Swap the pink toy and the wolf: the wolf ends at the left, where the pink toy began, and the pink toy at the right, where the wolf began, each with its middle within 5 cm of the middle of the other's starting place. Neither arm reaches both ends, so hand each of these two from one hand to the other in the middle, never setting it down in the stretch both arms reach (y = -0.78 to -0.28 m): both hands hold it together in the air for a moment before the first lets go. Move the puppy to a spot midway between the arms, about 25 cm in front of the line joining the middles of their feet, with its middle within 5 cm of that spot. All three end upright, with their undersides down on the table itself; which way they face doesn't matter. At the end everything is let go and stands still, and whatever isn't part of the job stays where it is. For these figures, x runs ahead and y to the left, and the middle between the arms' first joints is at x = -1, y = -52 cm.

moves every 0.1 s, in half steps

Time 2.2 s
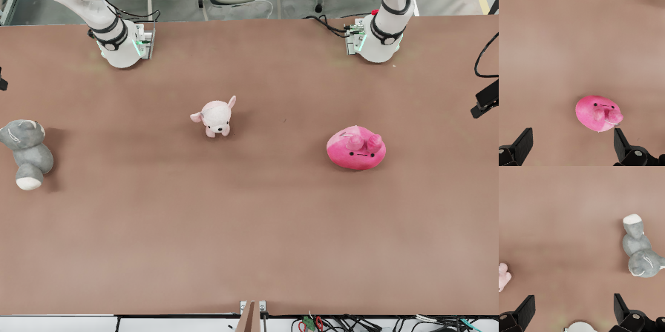C571 R357636343502600507400502499088e362590452 L621640324490599494401489491089e628592445

R484526498496498496500 L488518506502514500500
R468550494494496492500 L474538514504530498500
R466554496494496492500 L472540514504532498500
R458564500492494488500 L466548516504536498500
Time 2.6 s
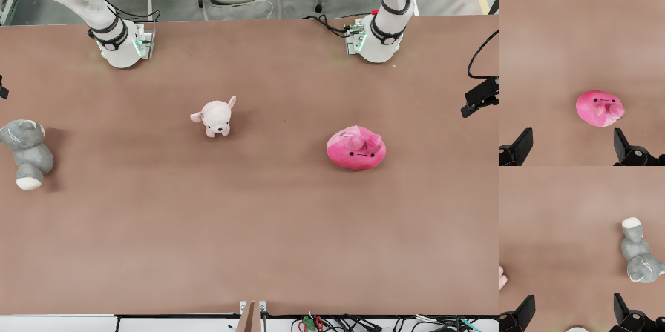C571 R354641341502600506400502498088e361590452 L619643326490599497401490500089e627592445

R458566504490494486500 L466548514504538498500
R456570504488494484500 L466552516504544496500
R454574508486494482500 L466556516502546496500
R454576510486492482500 L466556516502546494500
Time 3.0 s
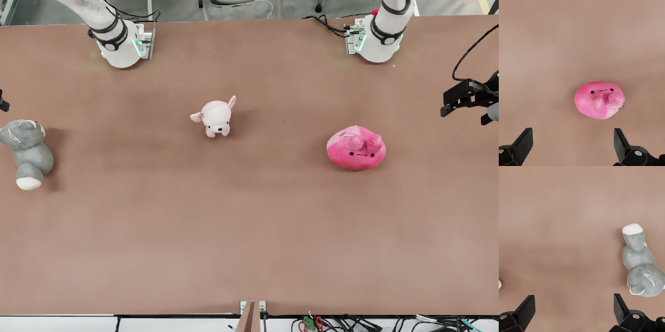C571 R347652339507600503400507496088e360590453 L613651328490599503402490518089e627592445

R456574510486492482500 L468558516502546494500
R456574510486492482500 L468556518502546492500
R458572508486494482500 L468556518502548492500
R458572506486494482500 L468556516500548492500
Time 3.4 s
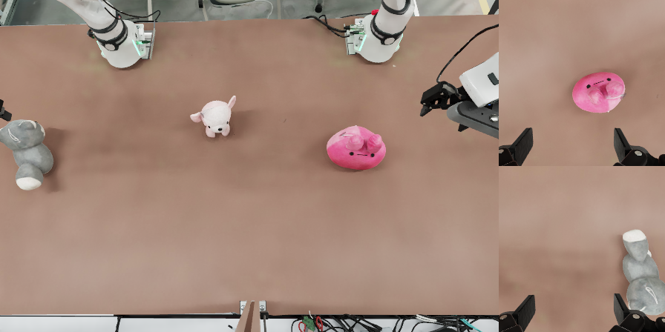C571 R338666338515599499402515491088e358590454 L606660332493599508410491542089e625592445

R456572502486494482500 L468556516500548492500
R456574498486494484500 L470556516500548492500
R454576494486492484500 L470556516500548492500
R452580490488492484500 L470556516500548492500
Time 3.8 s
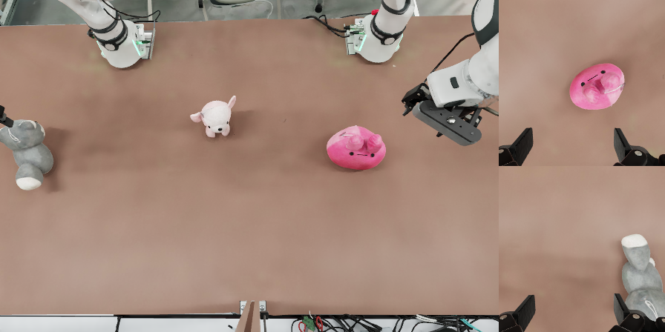C571 R331678339523597494403522487088e357590453 L601669335498599510421492561089e624592445

R450582488488494484500 L470556516500548490500
R448582486488494484500 L470556516500548490500
R448582486488494484500 L470556516500548490500
R448580486488494484500 L470556516498548492500
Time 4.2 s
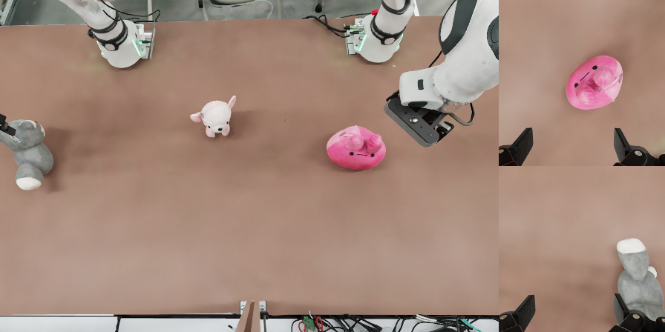C571 R324690338530595490406528483088e354591447 L595677338504599511437494577089e622592445

R448578484490494484500 L470556514498548492500
R446578484490494484500 L470556516498548492500
R446578482490494486500 L470556516498548492500
R442578478488494486500 L470556516498548492500
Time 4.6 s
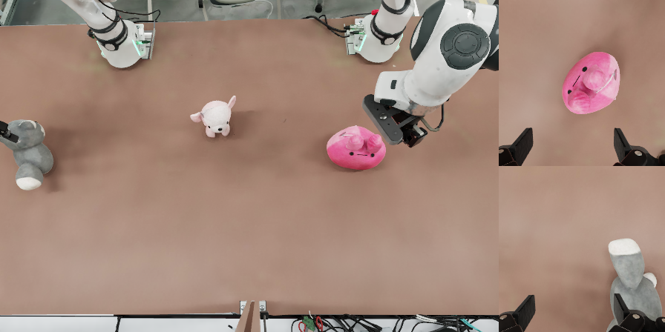C571 R317703338538592488409535479088e351595439 L590686341509599510455495589089e621592445

R440576476488494486500 L470556514498548492500
R440576474488494486500 L470556514496548490500
R438576474488494486500 L468554514496548490500
R442572474490492486500 L470552514496548492500
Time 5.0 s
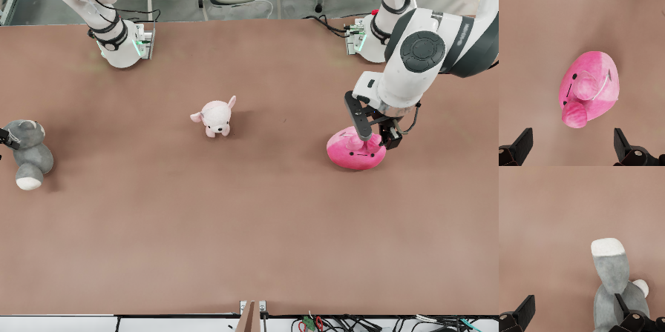C571 R309715337544589485412540475088e346600430 L584694343515599507476497597089e619592445

R448564476492492486500 L472546514496544494500
R458550478492494486500 L480538510496536494500
R466538478492494488500 L486532506496530494500
R474528478492496488500 L488526504496528496500
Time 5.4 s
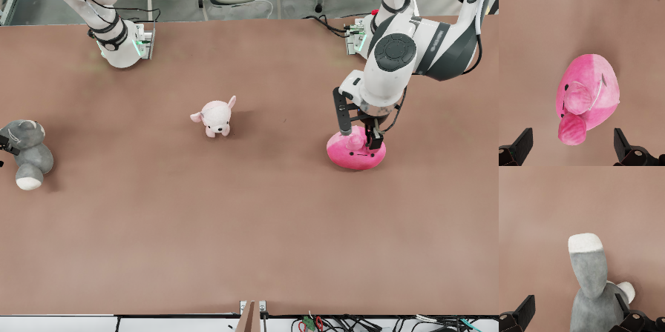C571 R302725336548586484414543473088e340606422 L580700346518598503492498600089e618592445

R482518480494496490500 L488522502496524496500
R486512480494496490500 L490518502498522496500
R488508482494496490500 L492516500498518496500
R490508482494496490500 L494514500498516498500
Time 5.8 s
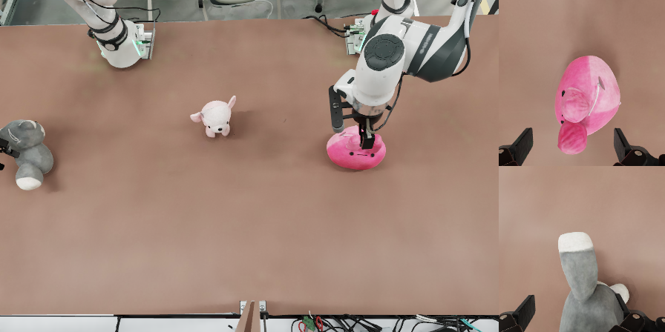C571 R300729335550585484415545471088e338609419 L579703347519598502500498600089e618593445

R488508484494498492500 L494514498496516498500
R488508486494498492500 L494514498496516498500
R490506486494498492500 L494512500496514496500
R494502486494498492500 L496508500498512498500
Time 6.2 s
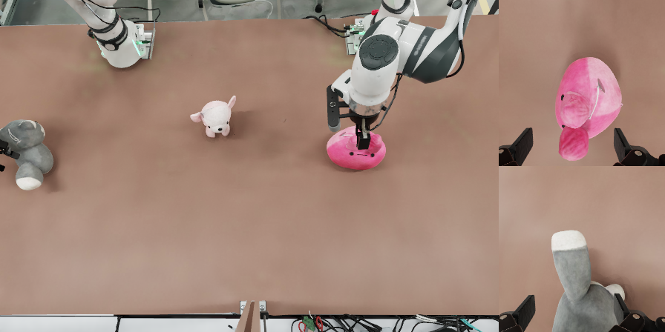C571 R299731335552584484416546471088e336611417 L578705347520598500505499600089e617593445

R496496486494498494500 L498504498498510498500
R500494486494498494500 L500500494498508498500
R500490488494498494500 L502500494498506498500
R502490488494498494500 L502500494498506498500
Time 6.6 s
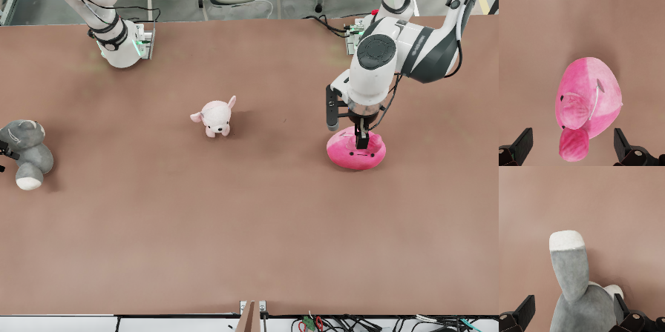C571 R298731334552584484416546470088e336612417 L578705347521598500507499600089e617593445

R500490488494498494500 L500500496
R498492490496500496500
R498496494
hold
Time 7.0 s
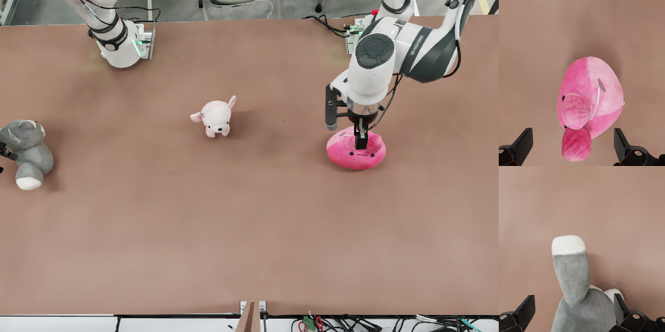C571 R298730333554582482417547469088e335612417 L577705347521598499509499600089e617593445

hold
hold
hold
hold
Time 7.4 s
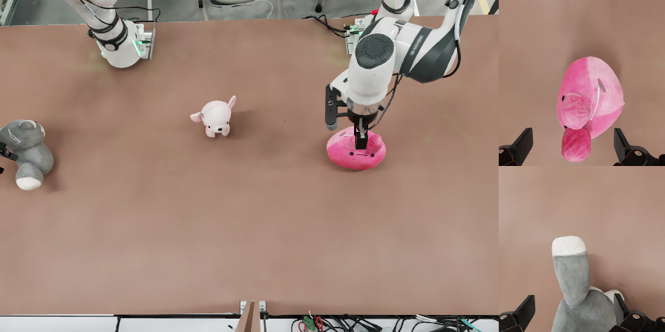C571 R298730333554582482418547469088e334612417 L577705347521598499509499600089e617593445

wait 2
R516524496 L506530498
R534548490 L510558496
R536552490500498500500 L510562498
R544568488 L512576498
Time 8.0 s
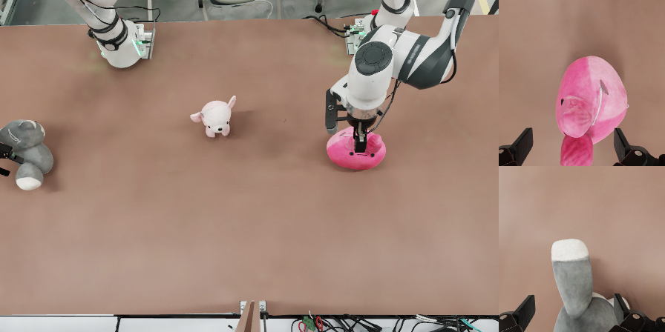C571 R302735331556581483419549468088e334614415 L579712346521598498510499599089e617593443

R548576488 L512580496500496500500
R540564490 L510566496
R534552496 L508552496498492500500
R524538498 L508538496498492500500
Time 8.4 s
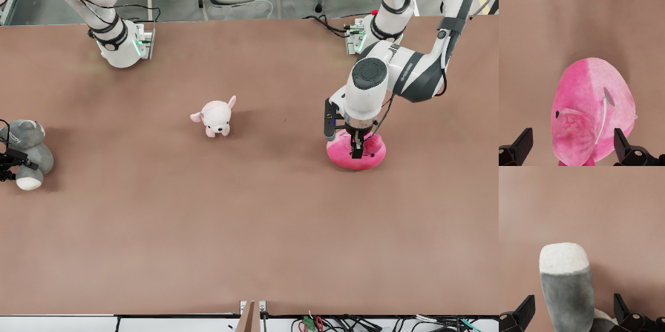C571 R308744329556581483419549468088e335617411 L580722346520598499511499599089e616595438

R516526500 L508524496498492500500
R512520502 L508518496498494498500
R508514504 L506510498498494498500
R506512506 L504506498498494498500
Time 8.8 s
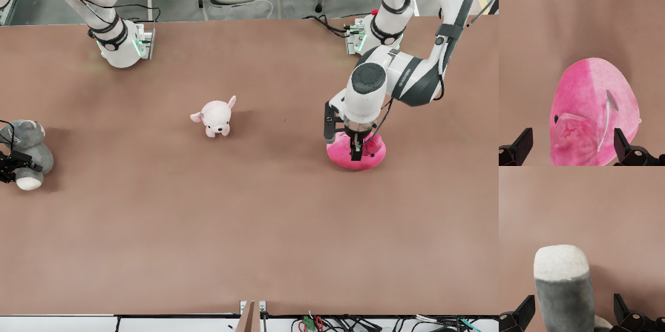C571 R310746328556581483419549468088e335618411 L580725346520598499511498599089e616596436

R506508506 L504502498498492500500
R504508506 L504502498496492500500
R504508506500500506460 L504500498496492498460
R504506506500500506460 L504500500498494498460
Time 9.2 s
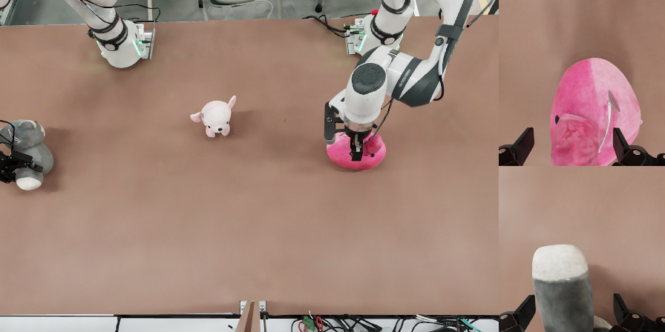C571 R310747328555581483419549468079e335618410 L580725346520598499509499600079e616596436

R506504506500500504460 L504500500498496498460
R504500506500500502460 L502500500500496500460
R502496506498500502460 L500500502500498500460
R498494508498500502460 L500500502500500500460
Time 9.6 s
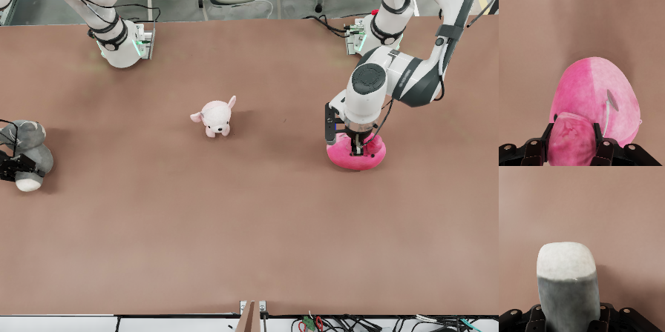C571 R311747328554582483418548468041e336618410 L581725345521598499508500600047e616596436

R496494508500500500460 L500492502500500500460
R498496506500500500460 L500484502500500500460
R498478504500500500460 L502456498500502500460
R500458502 L502430496
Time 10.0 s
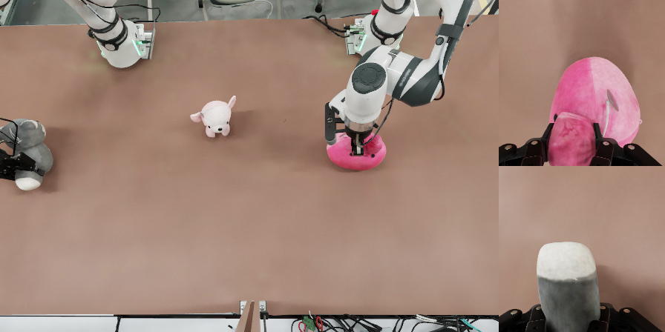C571 R310747329554582482418547468041e336617411 L581724345521598498507500600046e616596436

R516432502500496500490 L518412470500520500490
R536412504502492500490 L532402444502536500490
R564416510502486500490 L542418424504548500490
R584430516506484502490 L550440416504550500490
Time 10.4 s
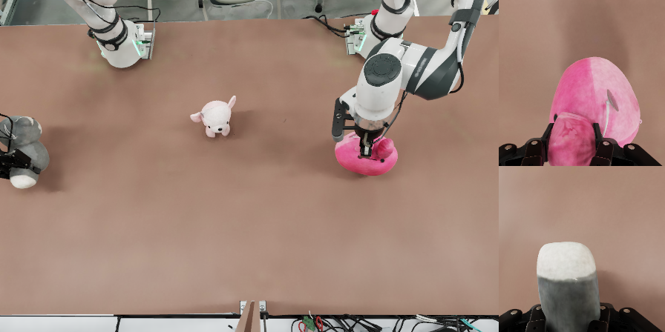C571 R314737328554582482419545463041e339612415 L585713337521598493523502597046e618595439

R572456520508486502490 L538464434504540500490
R576472522508486504490 L536480432506542500490
R576482520508484504490 L530490422504546500490
R558488516508488504490 L522494428504540502490
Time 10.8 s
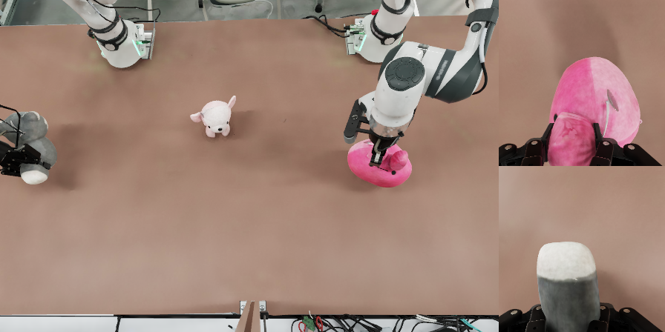C571 R327733330556582487422546457041e344607418 L591710329520598491541500591046e619595437

R564488512506486506490 L528496418502542502490
R570488512504486506490 L532498410502546502490
R558490510504488506490 L526496424502540500490
R566488510504486508490 L530496418502542500490
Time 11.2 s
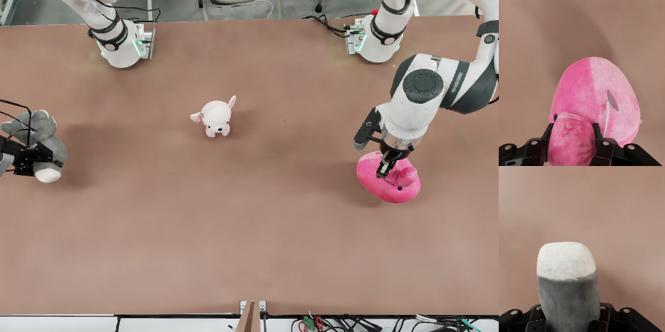C571 R337732331556583490425545451041e348605420 L597710319517598488558500582046e620597432

R570488510504484508490 L532498412502546500490
R558490508504486506490 L524496422502540502490
R564490508502486506490 L530500416502542502490
R568490510502484508490 L532504410502546502490
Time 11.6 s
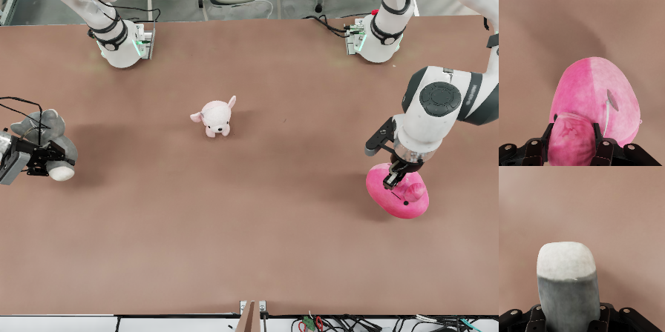C571 R347732332555583494428544446041e351603422 L602710310516598485572499569046e622600427

R554490508502488508490 L522502424502538502490
R562490508502486508490 L524510418502540504490
R568488508502484506490 L524516414502544504490
R556488506504486506490 L516514424502540506490
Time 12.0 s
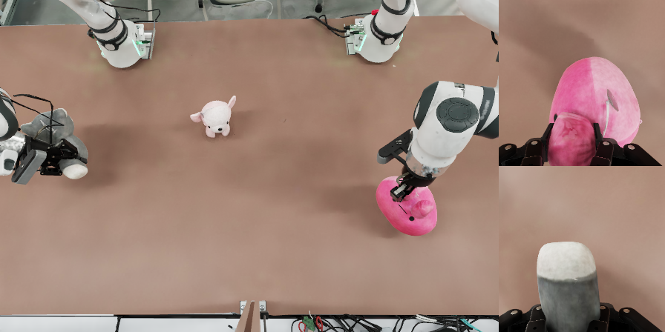C571 R358732333554584498432542440041e354602423 L608712300514597482584497554046e623604421

R564488506502486506490 L510538438502530506490
R572490506502484508490 L500560452502522508490
R556490506502488508490 L490552466502516508490
R564490506502486508490 L486546476502510508490
